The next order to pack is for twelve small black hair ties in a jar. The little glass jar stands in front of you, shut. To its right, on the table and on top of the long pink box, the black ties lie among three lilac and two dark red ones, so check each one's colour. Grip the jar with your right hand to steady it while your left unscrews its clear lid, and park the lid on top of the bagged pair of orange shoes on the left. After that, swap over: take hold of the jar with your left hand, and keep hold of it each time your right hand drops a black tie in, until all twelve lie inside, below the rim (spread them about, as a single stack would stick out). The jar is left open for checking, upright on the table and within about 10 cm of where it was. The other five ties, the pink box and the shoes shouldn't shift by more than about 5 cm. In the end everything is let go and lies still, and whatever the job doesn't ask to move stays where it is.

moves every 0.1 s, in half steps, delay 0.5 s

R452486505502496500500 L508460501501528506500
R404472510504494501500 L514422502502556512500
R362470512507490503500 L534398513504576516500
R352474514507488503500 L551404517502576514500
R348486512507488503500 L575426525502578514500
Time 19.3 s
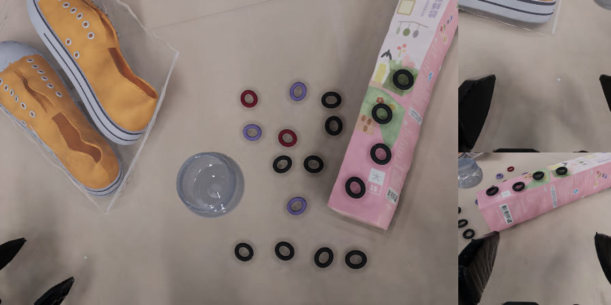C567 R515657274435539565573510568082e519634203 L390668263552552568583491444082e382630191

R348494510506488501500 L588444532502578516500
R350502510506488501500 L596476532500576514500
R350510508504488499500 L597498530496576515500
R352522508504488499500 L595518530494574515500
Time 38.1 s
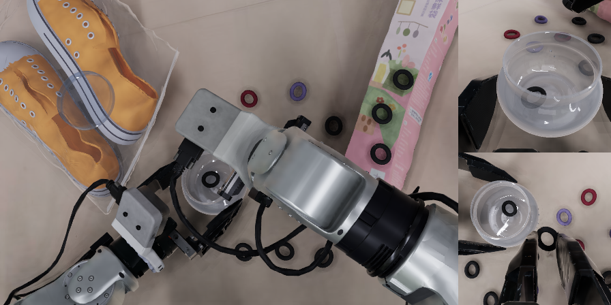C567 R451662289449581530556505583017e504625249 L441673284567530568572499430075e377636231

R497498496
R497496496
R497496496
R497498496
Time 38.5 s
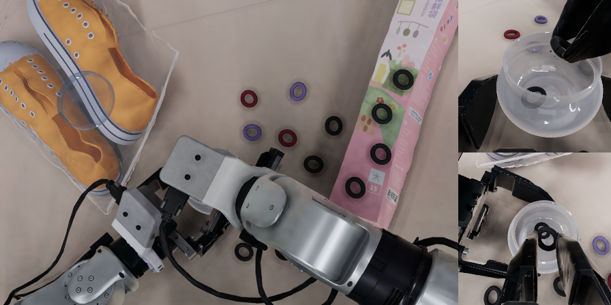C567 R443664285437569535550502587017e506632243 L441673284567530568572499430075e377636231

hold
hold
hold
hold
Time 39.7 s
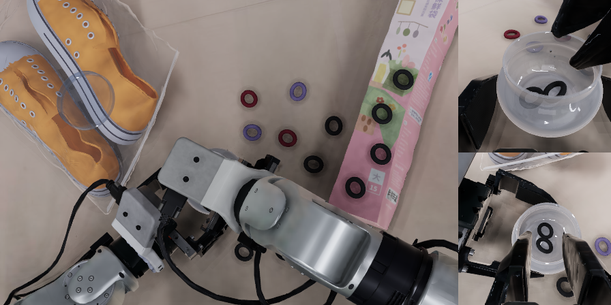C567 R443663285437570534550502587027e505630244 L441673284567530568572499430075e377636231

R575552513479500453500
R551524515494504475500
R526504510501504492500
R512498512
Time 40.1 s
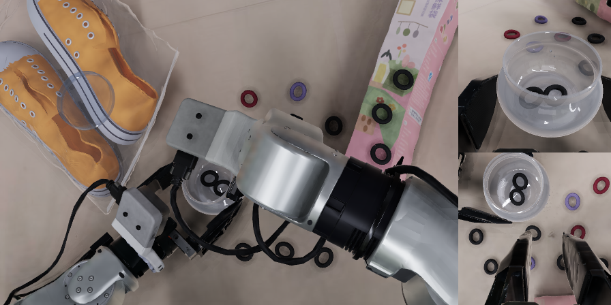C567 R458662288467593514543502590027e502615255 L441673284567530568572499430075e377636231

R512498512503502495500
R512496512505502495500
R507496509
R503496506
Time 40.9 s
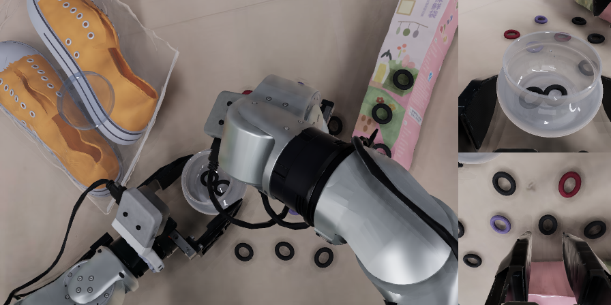C567 R468670289492600501542503591027e495609258 L441673284567530568572499430075e377636231

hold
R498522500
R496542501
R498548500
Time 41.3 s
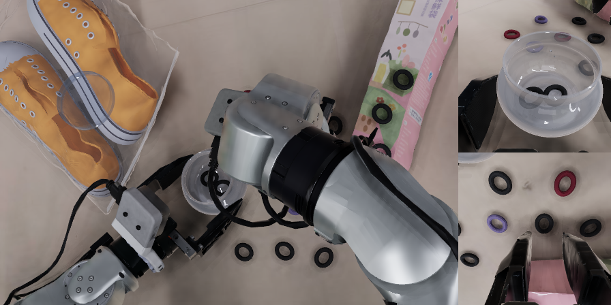C567 R469670290493600502542501591027e495610258 L441673284567530568572499430075e377636231

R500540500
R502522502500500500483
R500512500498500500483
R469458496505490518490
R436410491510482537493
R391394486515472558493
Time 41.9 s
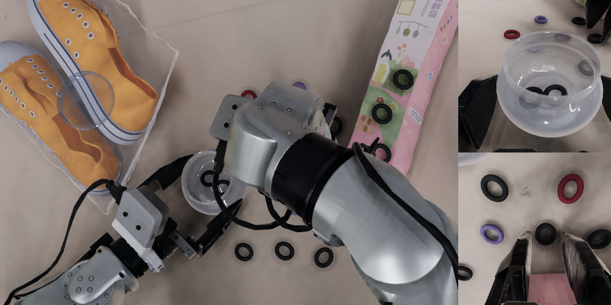C567 R468676290492600502543502590027e494613258 L441673284567530568572499430075e377636231

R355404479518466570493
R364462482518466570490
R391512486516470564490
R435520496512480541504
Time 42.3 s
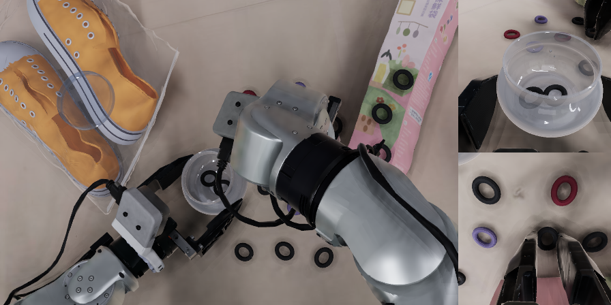C567 R467673291488599505542501591017e495613258 L441673284567530568572499430075e377636231

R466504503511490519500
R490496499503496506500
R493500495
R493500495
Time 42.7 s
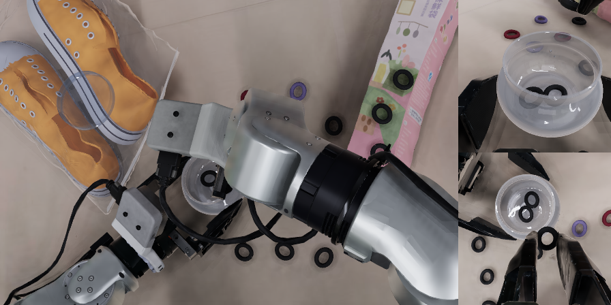C567 R447663289451587508524505597017e500613256 L441673284567530568572499430075e377636231

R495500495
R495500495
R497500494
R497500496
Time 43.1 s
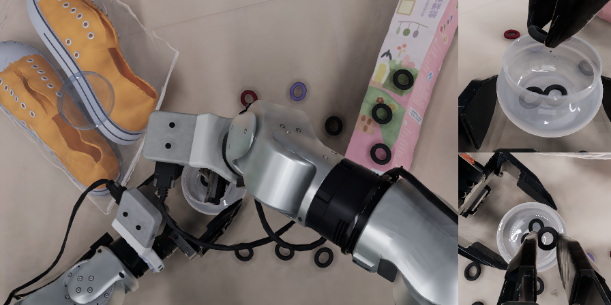C567 R441664289441580509518502598017e500619254 L441673284567530568572499430075e377636231

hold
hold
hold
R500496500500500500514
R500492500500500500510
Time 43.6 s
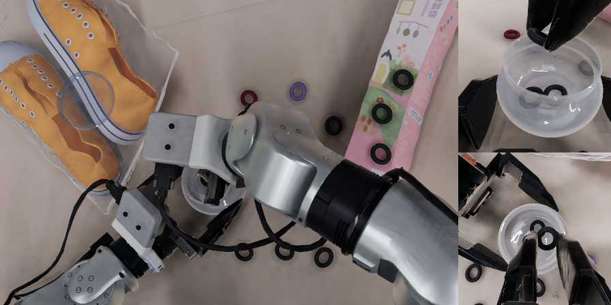C567 R441664289440580509518503598017e500619254 L441673284567530568572499430075e377636231

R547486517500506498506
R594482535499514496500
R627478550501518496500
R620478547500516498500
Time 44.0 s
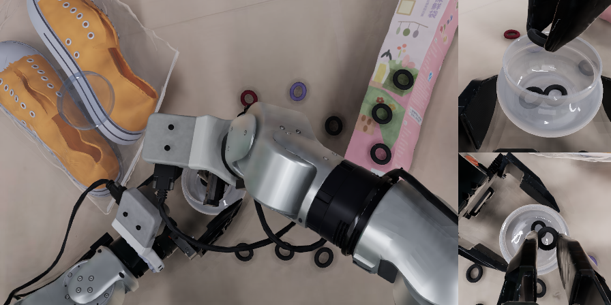C567 R441664289440580509518503598019e501619254 L441673284567530568572499430075e377636231

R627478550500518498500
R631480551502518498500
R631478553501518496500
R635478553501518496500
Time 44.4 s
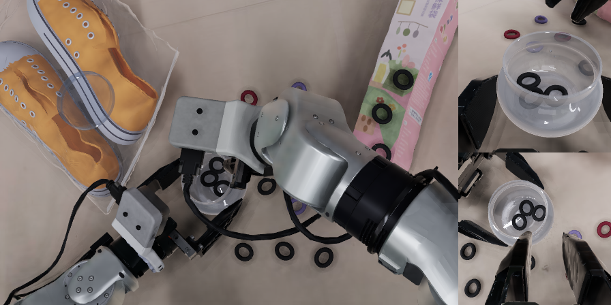C567 R451662292442581511523503597027e506617252 L441673284567530568572499430075e377636231

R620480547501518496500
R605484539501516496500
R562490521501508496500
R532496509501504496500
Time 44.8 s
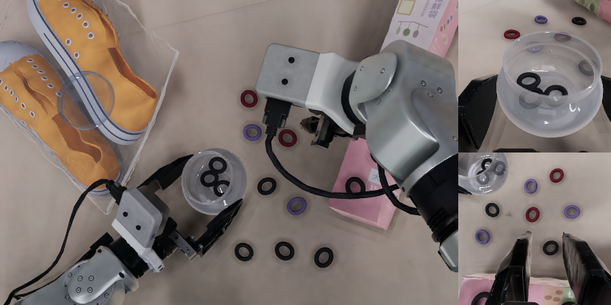C567 R473659300444581516533504594027e512613249 L441673284567530568572499430075e377636231

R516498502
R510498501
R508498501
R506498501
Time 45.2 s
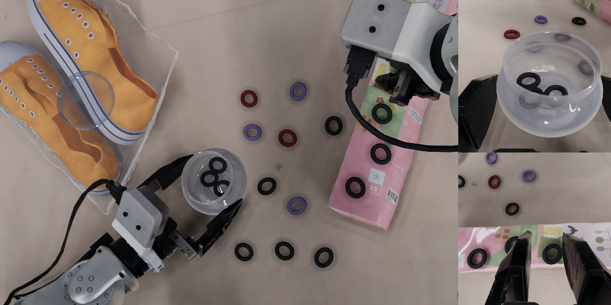C567 R491656308446581521541504591027e511611250 L441673284567530568572499430075e377636231

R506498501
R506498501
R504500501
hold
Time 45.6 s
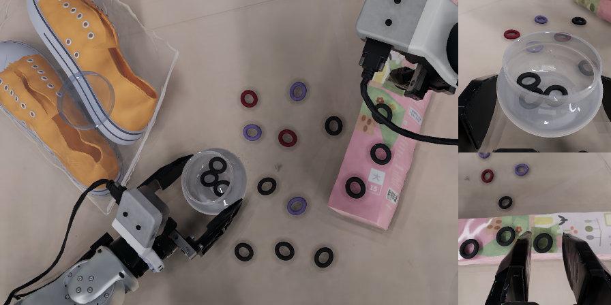C567 R494656308447582522542503591027e510611251 L441673284567530568572499430075e377636231

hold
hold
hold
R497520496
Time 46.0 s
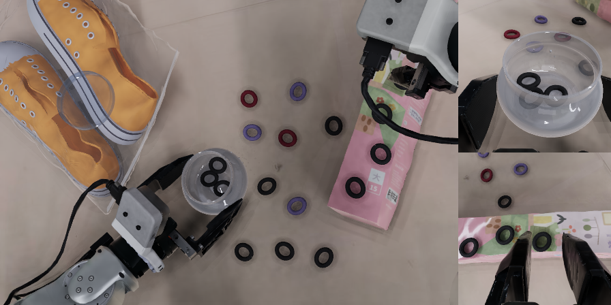C567 R494656308447582522542503591027e510611251 L441673284567530568572499430075e377636231

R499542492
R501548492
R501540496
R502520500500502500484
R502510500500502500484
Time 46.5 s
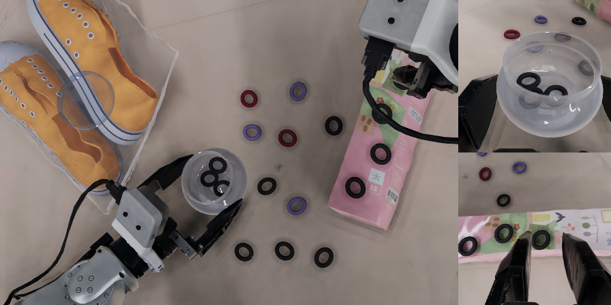C567 R495656308448582522543503590027e510611251 L441673284567530568572499430075e377636231

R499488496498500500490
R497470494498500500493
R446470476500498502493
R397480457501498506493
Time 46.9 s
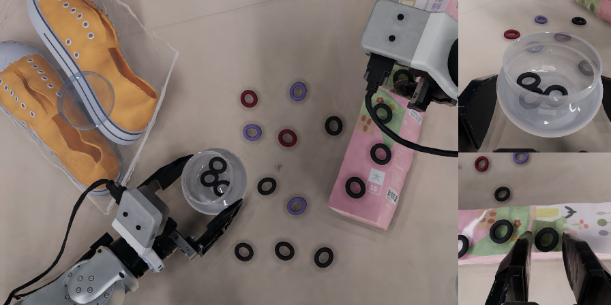C567 R494662307448582522542502591024e509614251 L441673284567530568572499430075e377636231

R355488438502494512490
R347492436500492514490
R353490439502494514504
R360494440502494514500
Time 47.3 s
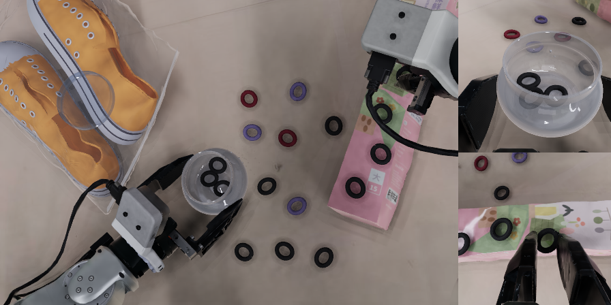C567 R494660307449583523543501590018e511613250 L441673284567530568572499430075e377636231

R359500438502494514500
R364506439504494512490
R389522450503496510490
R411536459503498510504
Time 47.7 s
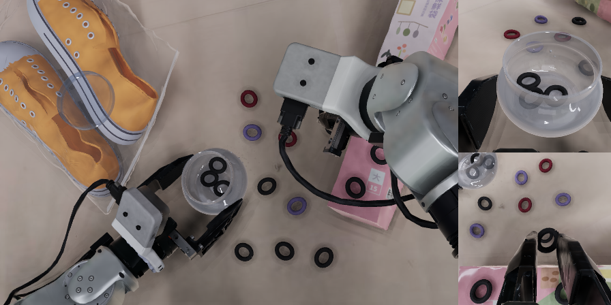C567 R472659298445581522539502592017e515614246 L441673284567530568572499430075e377636231

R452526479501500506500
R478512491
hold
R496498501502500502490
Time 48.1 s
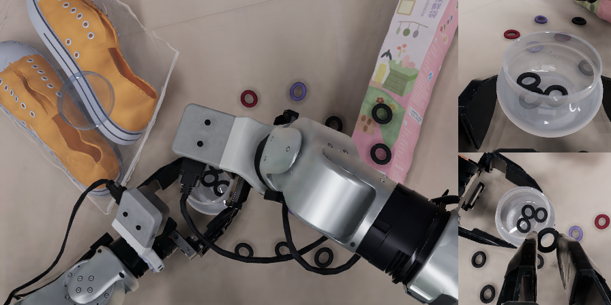C567 R447660288439576521534502594017e508621249 L441673284567530568572499430075e377636231

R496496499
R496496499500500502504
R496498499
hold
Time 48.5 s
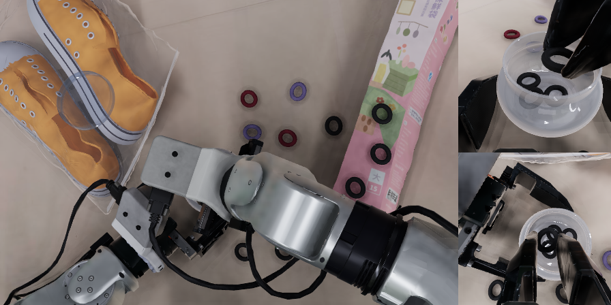C567 R439664284437575520534503594017e503627249 L441673284567530568572499430075e377636231

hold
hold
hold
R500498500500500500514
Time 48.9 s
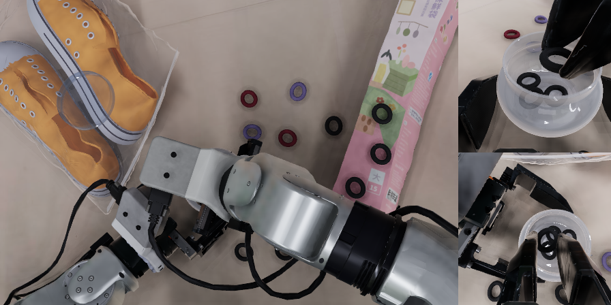C567 R439664284437575521534502594017e503627249 L441673284567530568572499430075e377636231

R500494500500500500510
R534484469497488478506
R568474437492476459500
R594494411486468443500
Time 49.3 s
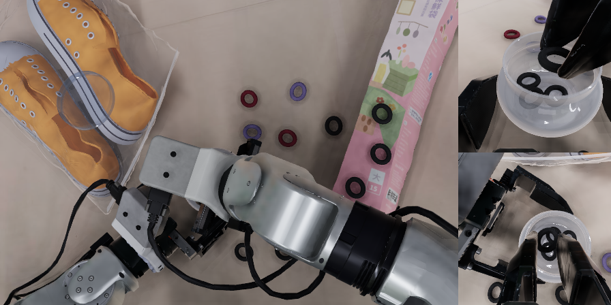C567 R439664284436574521534503594017e503627249 L441673284567530568572499430075e377636231

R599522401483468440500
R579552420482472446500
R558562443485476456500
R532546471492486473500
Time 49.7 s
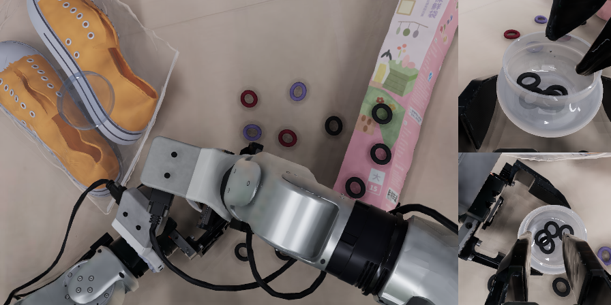C567 R442662282441579520532500595027e504625249 L441673284567530568572499430075e377636231

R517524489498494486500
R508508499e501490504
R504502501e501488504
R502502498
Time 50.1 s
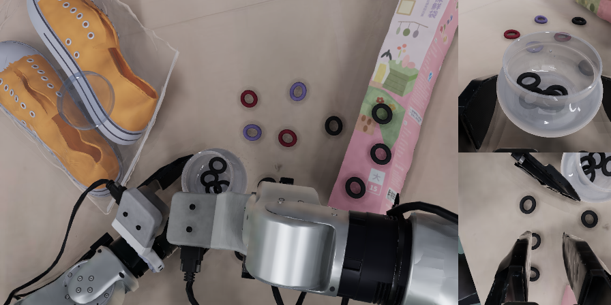C567 R456665269467594504514500599027e508617251 L441673284567530568572499430075e377636231

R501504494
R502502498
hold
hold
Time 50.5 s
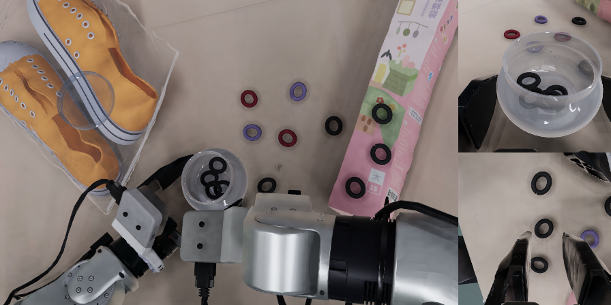C567 R459669266475597502509501600027e506617252 L441673284567530568572499430075e377636231

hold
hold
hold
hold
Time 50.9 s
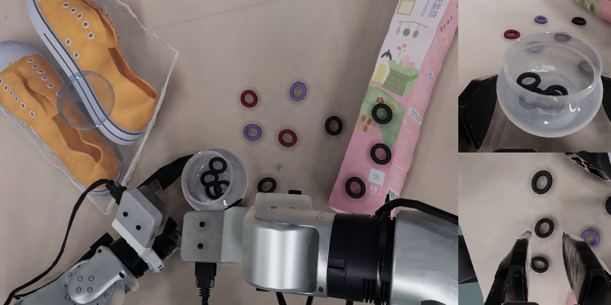C567 R459670266475597501509502600027e506616252 L441673284567530568572499430075e377636231

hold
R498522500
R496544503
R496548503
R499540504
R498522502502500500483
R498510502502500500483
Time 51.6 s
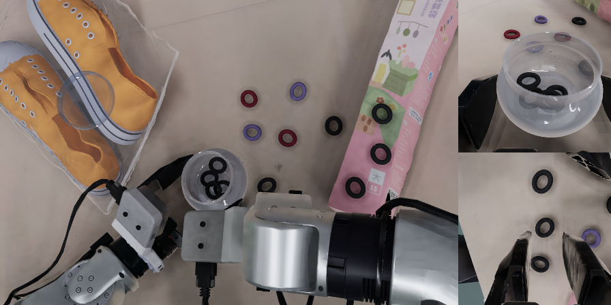C567 R459670266475597500509502600027e506616252 L441673284567530568572499430075e377636231

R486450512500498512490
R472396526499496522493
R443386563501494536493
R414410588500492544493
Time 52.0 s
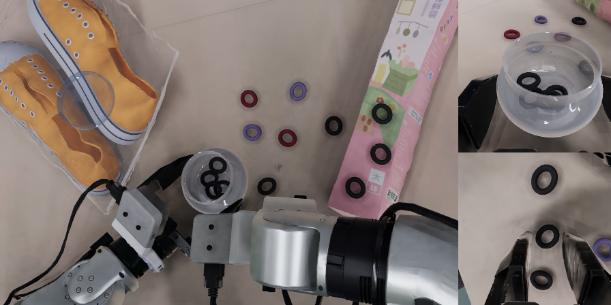C567 R459677266475597500510502600024e506618252 L441673284567530568572499430075e377636231

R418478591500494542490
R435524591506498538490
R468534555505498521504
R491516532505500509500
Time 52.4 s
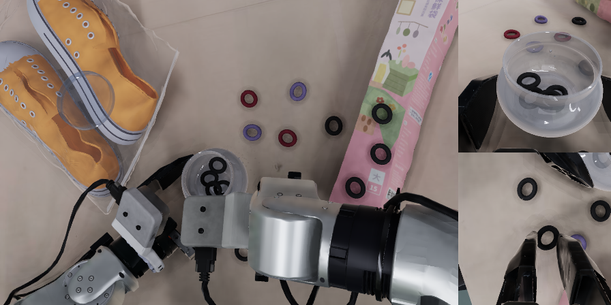C567 R456667271469595502509501600017e506614253 L441673284567530568572499430075e377636231

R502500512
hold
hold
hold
